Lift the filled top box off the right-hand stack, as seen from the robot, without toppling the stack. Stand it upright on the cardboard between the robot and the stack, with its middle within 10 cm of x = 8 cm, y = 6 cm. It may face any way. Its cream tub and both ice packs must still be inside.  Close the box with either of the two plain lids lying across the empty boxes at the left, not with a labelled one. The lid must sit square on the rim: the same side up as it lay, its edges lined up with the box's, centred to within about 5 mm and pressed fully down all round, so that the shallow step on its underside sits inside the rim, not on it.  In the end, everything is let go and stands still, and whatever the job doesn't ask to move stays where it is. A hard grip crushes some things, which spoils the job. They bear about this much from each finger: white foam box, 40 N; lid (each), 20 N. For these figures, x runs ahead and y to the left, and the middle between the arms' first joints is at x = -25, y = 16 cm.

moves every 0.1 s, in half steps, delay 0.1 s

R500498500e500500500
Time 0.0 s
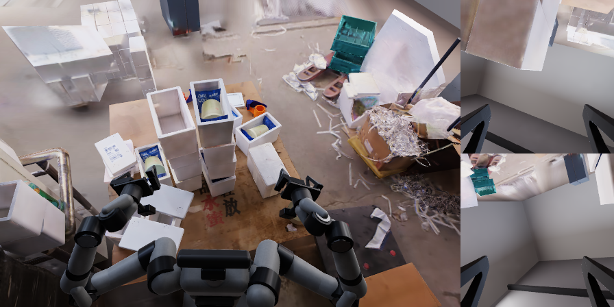C555 R558683357504535593405473514089e597730274 L433684360499535594405528488089e391731278

R497492501501496507500e501500503
R497486501501494513500e500502504
R497476501502492520500e502502510
R498464499505488530500e502504512
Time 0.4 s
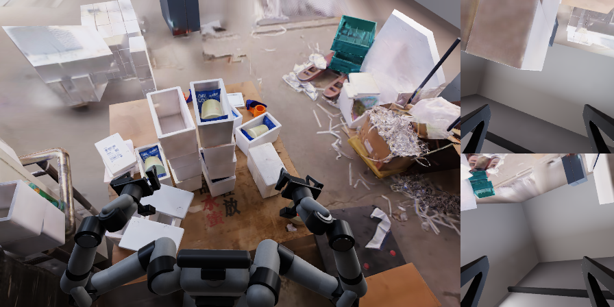C555 R559682358501536593406470513089e597731275 L433684360499535594405528488089e391731278

R498454499507484535500e503504514
R503444497506484542500e504504517
R506436496507482546500e504504521
R510428496509478551500e503506525
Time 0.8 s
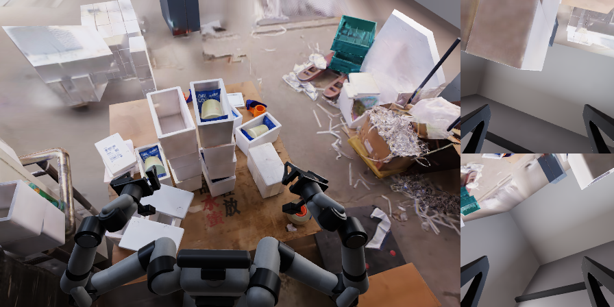C555 R559674358484532593415447503089e598731278 L433684360499535594405528488089e391731278

R518418494511476557500e504506528
R527408492514474560500e503506529
R536402491514472565500e503504534
R547400492513470568500e502502538
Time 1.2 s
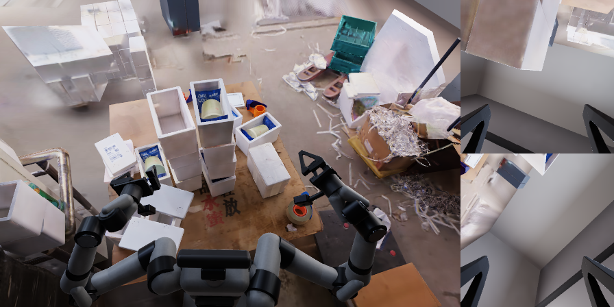C555 R564659359459515590443419488089e598732284 L433684360499535594405528488089e391731278

R556396491513468573500e501500544
R568396494512466575500e500498548
R581400499511464576500e498496551
R590404508509464577500e497492553
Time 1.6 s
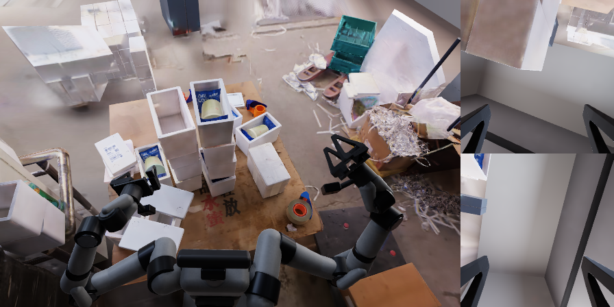C555 R576640360440484579494403475089e599732292 L433684360499535594405528488089e391731278

R594412520505462580500e496488557
R594422533503460580500e492484560
R590434553500458578500e491478563
R583444572493456578500e488472564
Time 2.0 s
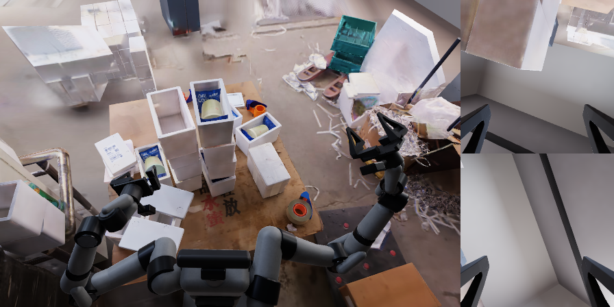C555 R595626367440449562552417481089e597730303 L433684360499535594405528488089e391731278

R566454591488454575500e484466565
R543464609484454569500e481460566
R516474628477454564500e477454564
R485482639471454557500e472448562
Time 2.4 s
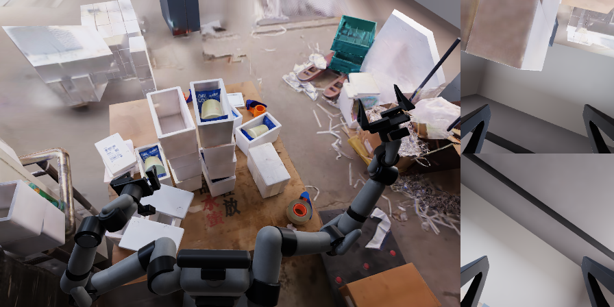C555 R606620390454429553587453513089e594723316 L433684360499535594405528488089e391731278

R449488641466454551500e469442558
R415494644460454544500e464438554
R382502641456456533500e461432551
R353508627453458524500e456428547
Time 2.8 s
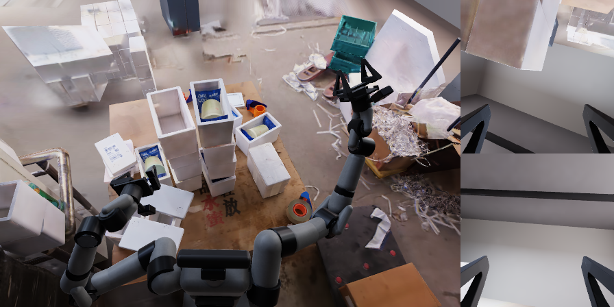C555 R594622421460431560587493549089e588713327 L433684360499535594405528488089e391731278

R330516611450462516500e453426539
R314524591449466509500e452424532
R306534570448470500500e448424526
R308544549450474490500e447424519
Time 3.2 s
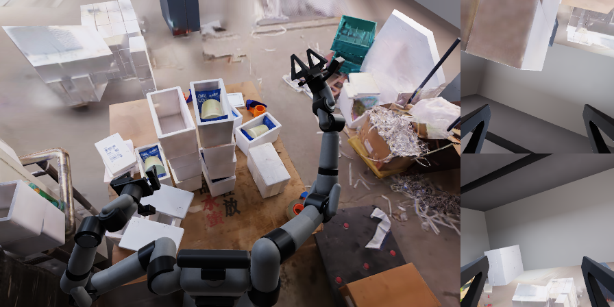C555 R554631447447456572570526567089e577697335 L433684360499535594405528488089e391731278

R315554528451478484500e445424512
R329564510453482478500e444426505
R348568495455488472500e444428498
R371570482459494468500e445432492
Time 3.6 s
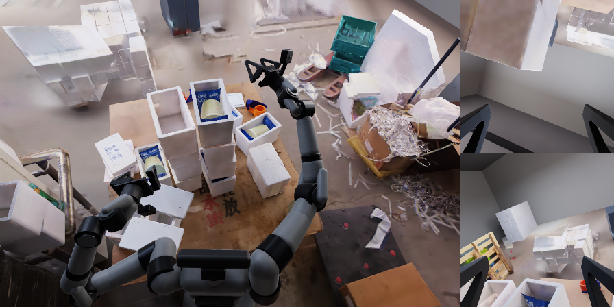C555 R522645451434487574566537565089e568685337 L433684360499535594405528488089e391731278

R394568473463498465500e445436487
R418566468465502464500e446440484
R443562465470504463500e448444480
R462554462474506463500e449448476
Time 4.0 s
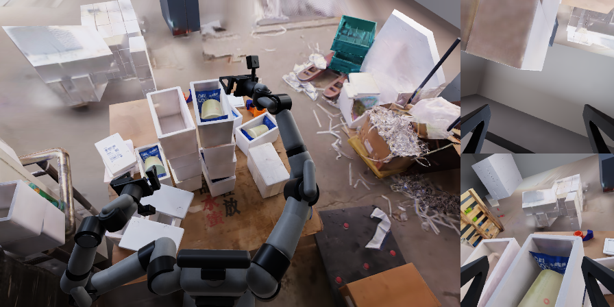C555 R503662447435524572575536555089e557673335 L433684360499535594405528488089e391731278

R481544464479510463500e452454475
R494532463482512464500e456458475
R504526465484512467500e459464474
R514518467487514469500e461468475
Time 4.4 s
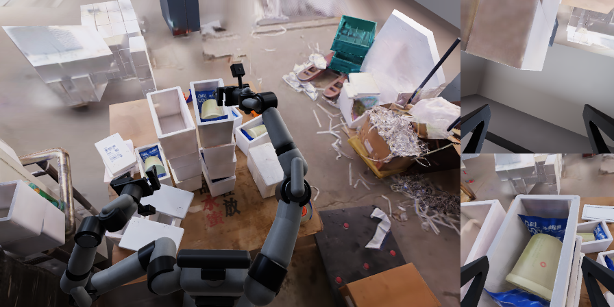C555 R500673440450551570586523545089e549664330 L433684360499535594405528488089e391731278

R521510472490514472500e467472475
R521502472493512475500e471476477
R522498474494512478500e474480478
R520498478495510481500e479484483
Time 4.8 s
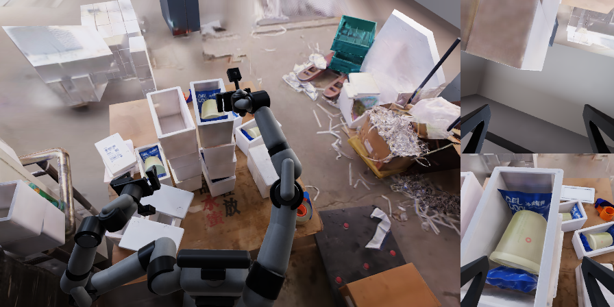C555 R504676435467564570593508536089e542659326 L433684360499535594405528488089e391731278

R516494483497508486500e482488486
R514496487498506490500e488492488
R510496491498504495500e492494492
R504496495e496498498
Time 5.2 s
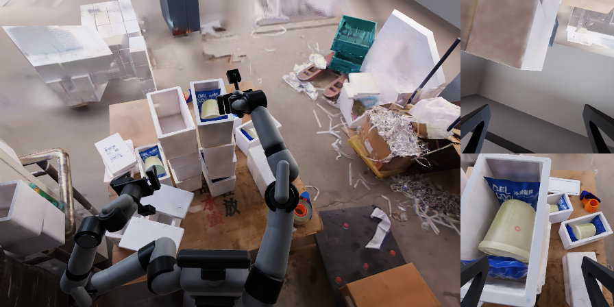C555 R507676432476567570595501531089e539657323 L433684360499535594405528488089e391731278

hold
hold
hold
hold
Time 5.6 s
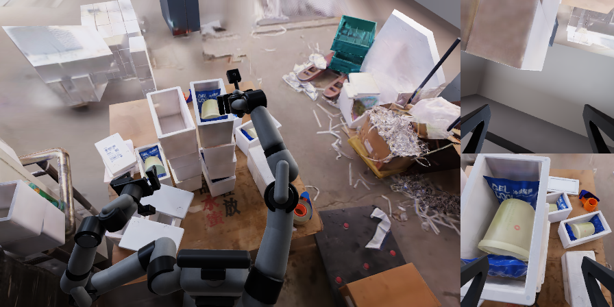C555 R507676431477568570595500531089e539657323 L433684360499535594405528488089e391731278

hold
hold
hold
R498506504500502500500
R496512509502504501500
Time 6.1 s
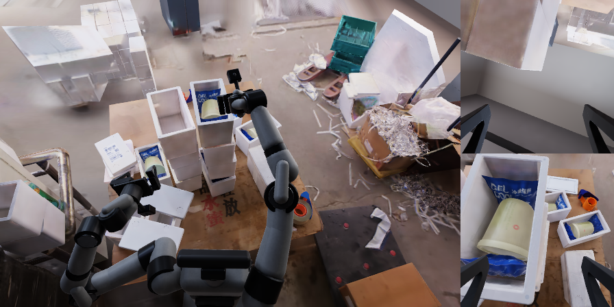C555 R507676431478568570595500530089e539657324 L433684360499535594405528488089e391731278

R490524519504508502494
R490538528502510501494e478510510
R485550531502510501488e472514514
R480542531504510502488
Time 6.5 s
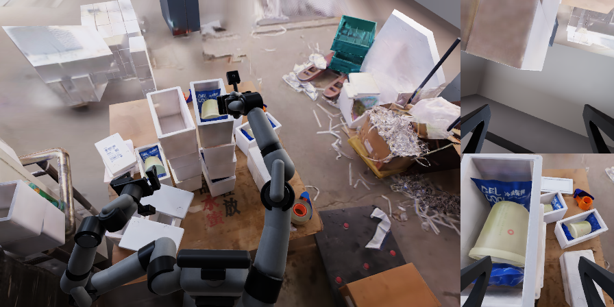C555 R507680435482567572597500524081e537659325 L433684360499535594405528488089e391731278

R488538528504508502488
R490540524502504501488
R499536519500504500488
R500528515500502500488
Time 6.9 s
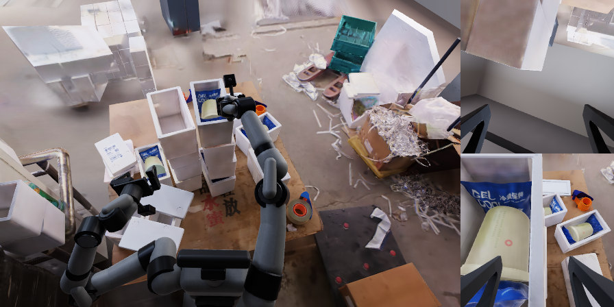C555 R504687440485565574598500520061e534661328 L433684360499535594405528488089e391731278

R495524511500500500488
R502522512500500500488
R502520510500500500488
R502518510502500501493
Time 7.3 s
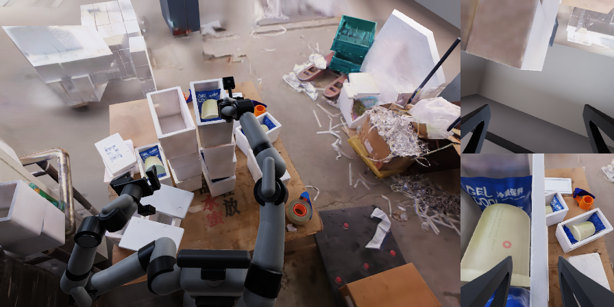C555 R503691441485566574598500520041e534663329 L433684360499535594405528488089e391731278

R501516509
R499518508
R501514507
R502510505501500498494
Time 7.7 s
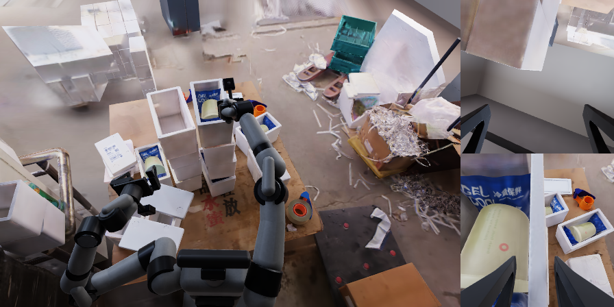C555 R503693443485565574598501519036e534664330 L433684360499535594405528488089e391731278

R503506503501500498494
R501504503501500498488
R501504503500500500488
R501504503500500500488
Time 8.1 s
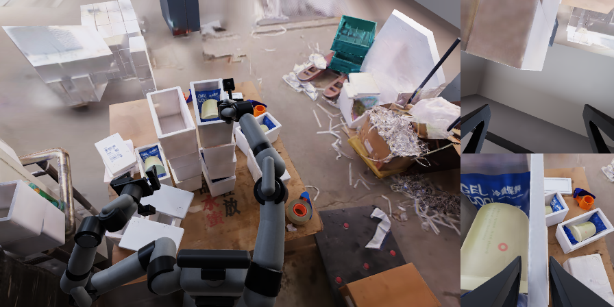C555 R503694443485566574598500519023e534664330 L433684360499535594405528488089e391731278

R501504503500500500489
R499504502500500500492
R497502501500500500495
R499502502500500500495
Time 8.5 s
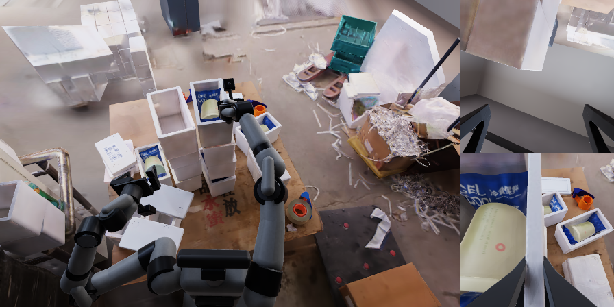C555 R504694443486565574598500519013e534664330 L433684360499535594405528488089e391731278

R500502500500500500495
R500502500500500500504
hold
hold
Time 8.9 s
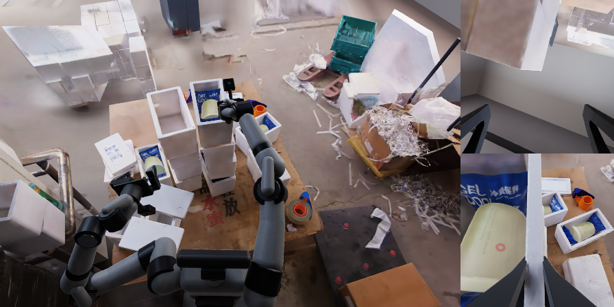C555 R503694443486565574598500519013e534664330 L433684360499535594405528488089e391731278

hold
R503496499
R503490497501500503500
R508478492502498505500
R508466486504498506500
R521460472502498505500
R529450462504496506500
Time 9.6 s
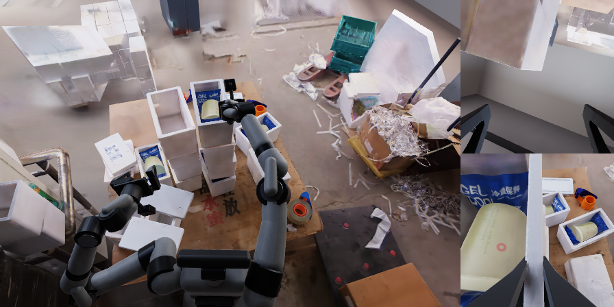C555 R504694442483565574598502520012e537663329 L433684360499535594405528488089e391731278

R542450451507492505500
R549452445506490507500
R541452459508494506500
R541452459508490506500
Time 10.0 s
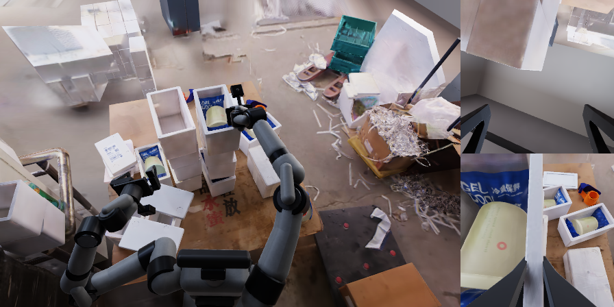C555 R511693432478567571596503527012e547659321 L433684360499535594405528488089e391731278

R538454451508482506500
R541452444508482506500
R546454441508480506500
R546454441509478504500
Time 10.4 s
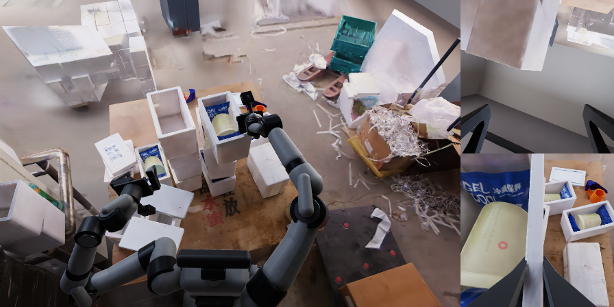C555 R519693423469567568592504538013e557656311 L433684360499535594405528488089e391731278

R549454440509476504500e561502432
R534454460509486504500e544504453
R532458459506486507500
R532462450507478505500
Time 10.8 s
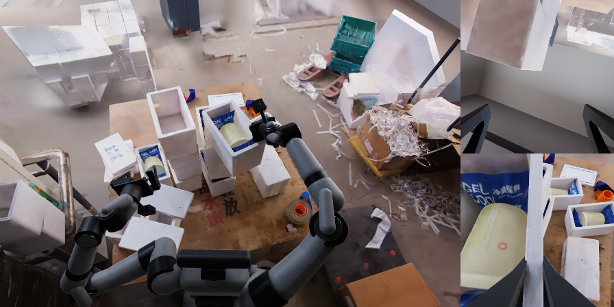C555 R527693413460566563586504550013e567657301 L433684360499535594405528488089e391731278

R542460437507474505500
R532458459508486506500
R532462459508486506500
R528466449509476504500
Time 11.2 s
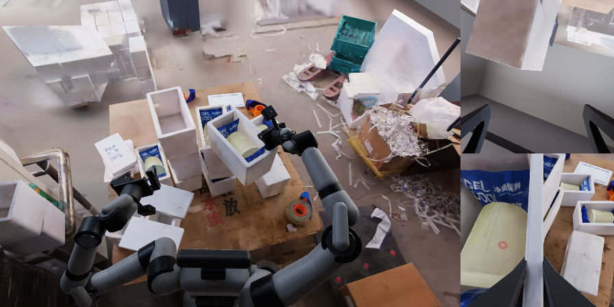C555 R535693404451566557579506561013e573658292 L433684360499535594405528488089e391731278

R537468438509474504500
R538482440509476504500
R531498442507474505500
R520502448505478504500
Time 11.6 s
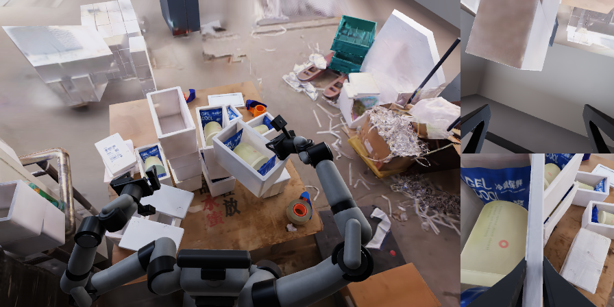C555 R542695393441566548567505574013e577661283 L433684360499535594405528488089e391731278

R509518458505482504500
R500520470508482506500
R501526472508484506500
R502538479505490504500
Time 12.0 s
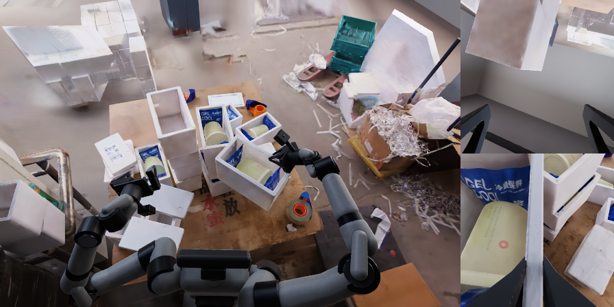C555 R544707384435566538555506583013e581665277 L433684360499535594405528488089e391731278

R498538488507492505500
R494538493509494504500
R497514497507496503500
R499516502507500503500
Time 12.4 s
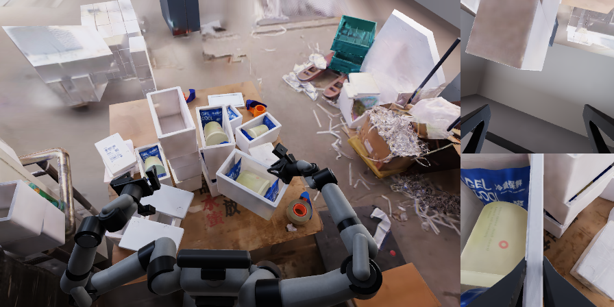C555 R545721381433566534551508586013e583668277 L433684360499535594405528488089e391731278

R496522509509500504500
R499546508507502503500
R497526503
R495520507507500503500
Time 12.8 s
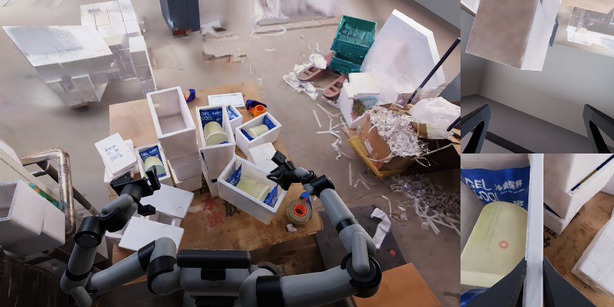C555 R545731381433566534551508586013e584669278 L433684360499535594405528488089e391731278

R493522512509500504500
R496546509506502502500
R493530506
R491522511507498503500
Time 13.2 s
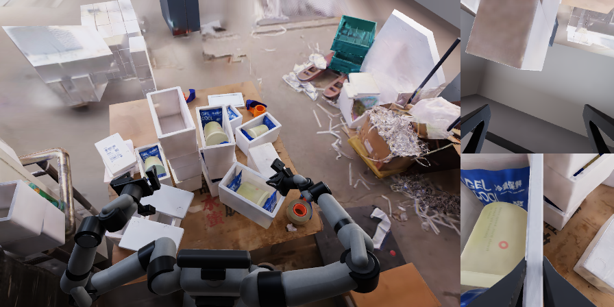C555 R546742380433566535552508585013e585671282 L433684360499535594405528488089e391731278

R487524516512498503500
R493548512506500502500
R497530507
R496524514506500502500
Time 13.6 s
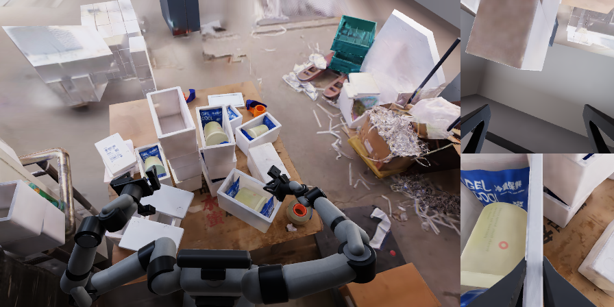C555 R544754379432565534550508586013e586673287 L433684360499535594405528488089e391731278

R495526522512500503500
R497548516508502501500
R494532508
R493526512
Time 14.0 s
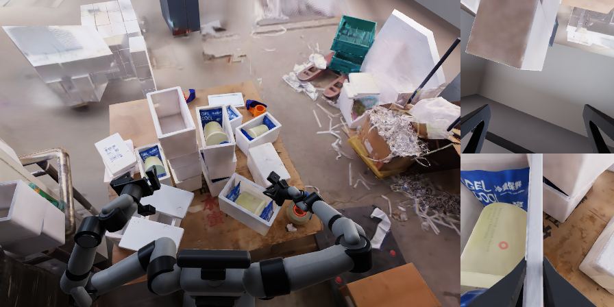C555 R546765379433565535551507585013e587676294 L433684360499535594405528488089e391731278

R491528522509500504500
R493548521507500503500
R496530514
R494526515506500502500e509526521
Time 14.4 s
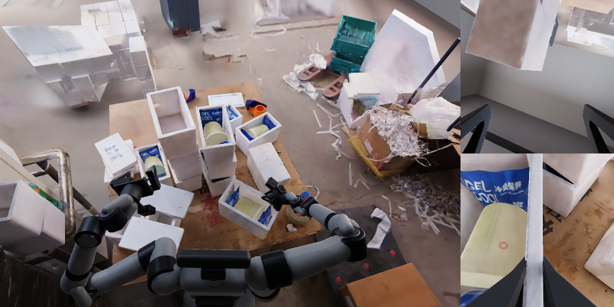C555 R545776379433565535551507586013e588681301 L433684360499535594405528488089e391731278

R489530521509500504500e508534527
R495548522507502503500
R497530516
R491526520507500503500
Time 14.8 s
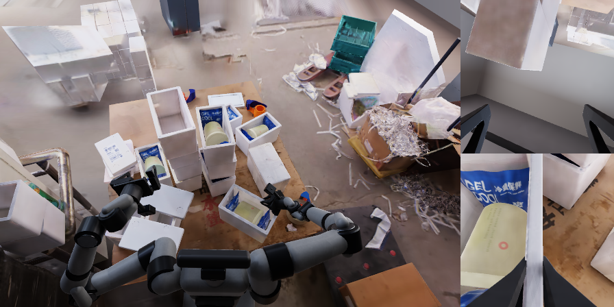C555 R546789378433566534551508586013e589688307 L433684360499535594405528488089e391731278

R487526527511500505500
R487536525507500503500
R490536518
R490526524507500503500
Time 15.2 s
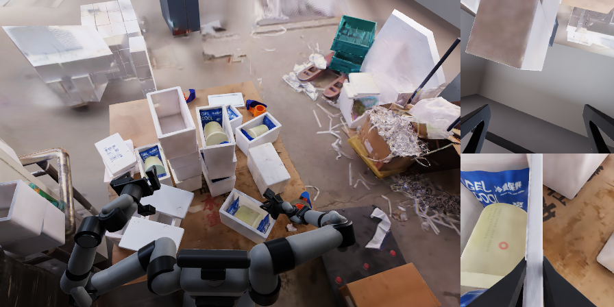C555 R546800378433566534551508586013e589695312 L433684360499535594405528488089e391731278

R489512530509502504500
R489504530509502504500
R488500528509500504500
R490494528509500504500
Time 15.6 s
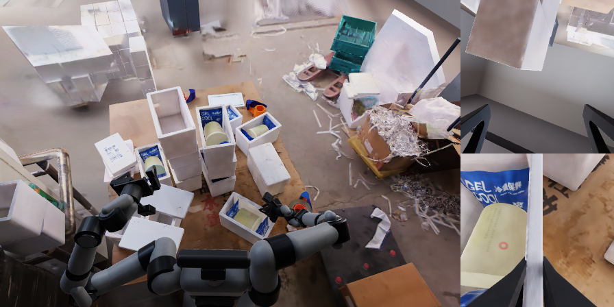C555 R546807378433566534551507586013e588701316 L433684360499535594405528488089e391731278

R491490527510500502500
R492492525508500501500
R494494524506502500500
R493496521506500500500
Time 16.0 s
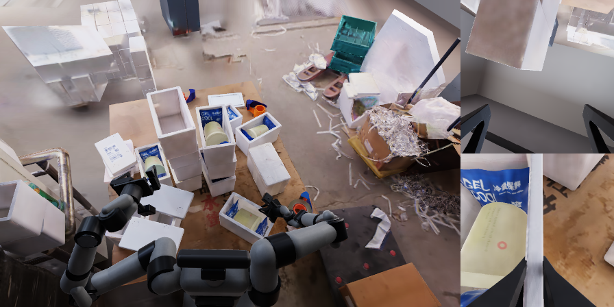C555 R546809379433565535551506586012e588704317 L433684360499535594405528488089e391731278

R493500521
R492498518
R494498515
R495500513
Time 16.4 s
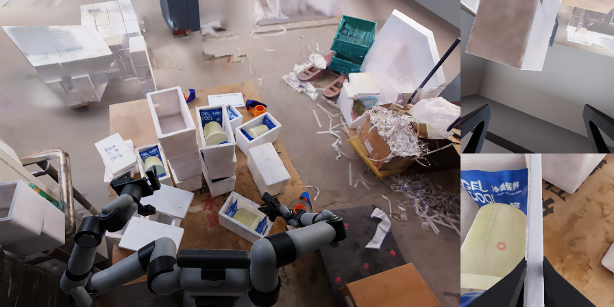C555 R545810380432564536550504586012e587705318 L433684360499535594405528488089e391731278

R495500511
R495500511
R495500511
R495500511
R495500511
R495500511
R495500511
R495498511
R495500511503502499526
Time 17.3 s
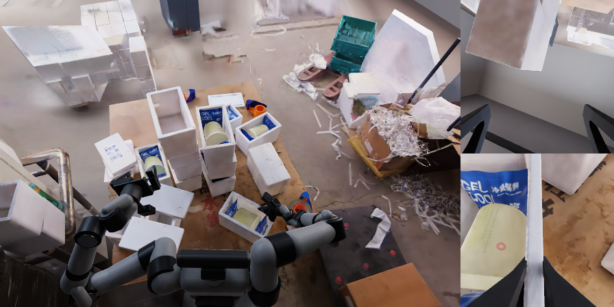C555 R545810381432563537550504586012e587705318 L433684360499535594405528488089e391731278

R495500511503502499526
R496498509501502498518
R499498508
R501498509
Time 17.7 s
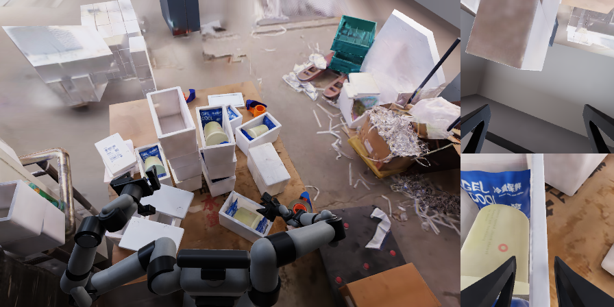C555 R544810381432563537551504586036e587705318 L433684360499535594405528488089e391731278

R502498510
R502498510
R503490508
R505482509
R508462508
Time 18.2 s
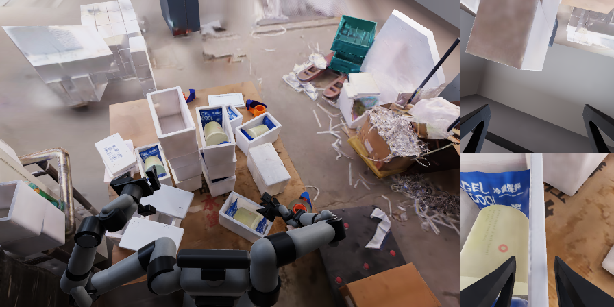C555 R544810381432563537550504586037e587705318 L433684360499535594405528488089e391731278

R510444507
R517422507
R516410504500502500500
R498412499496504505500
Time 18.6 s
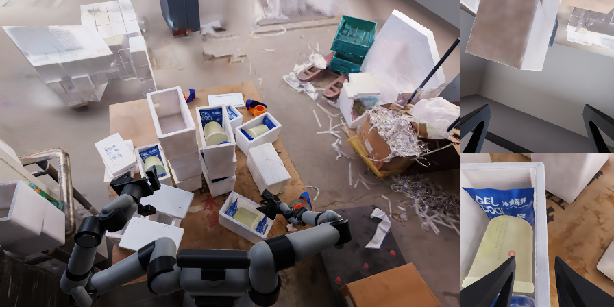C555 R544799380432563536550504586037e588697314 L433684360499535594405528488089e391731278

R488422493491506507500
R464446476483506515500
R453462472479508519500
R471482481486504513500
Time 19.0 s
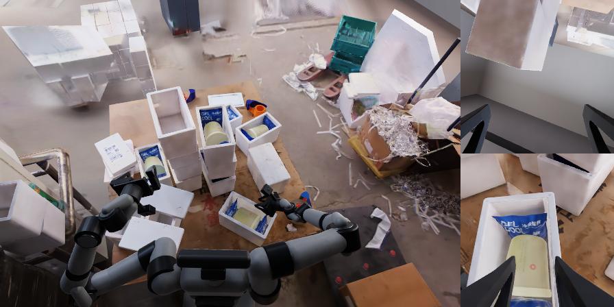C555 R538787376428561534552515584037e589689307 L433684360499535594405528488089e391731278

R468490478484504513500
R457490473480508517500
R458490471480504516500
R456492471480504516500
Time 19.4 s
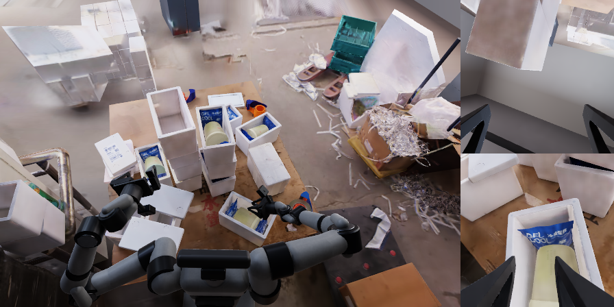C555 R530785371422556529552531580037e589688306 L433684360499535594405528488089e391731278

R453496467477508519500
R454494470480506516500
R457496469480504516505
R449494467477506519505
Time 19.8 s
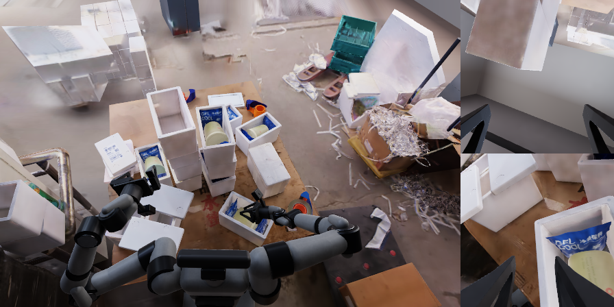C555 R521784365417551525551547573038e590689306 L433684360499535594405528488089e391731278

R454496470480504517500
R453496467480504517500
R448494465476506520500
R452494469480502516500
